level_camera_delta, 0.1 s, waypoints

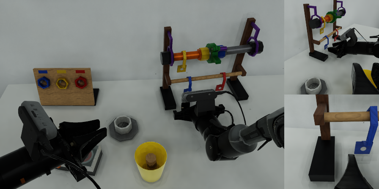R 130 541 507, -13 26 96, 99 0 14, 41. L -103 377 278, 77 17 61, 62 0 -78, 19. Camera 579, -3 71 70, 100 4 0

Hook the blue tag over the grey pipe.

R498502514499501500501 L500500500500500500501
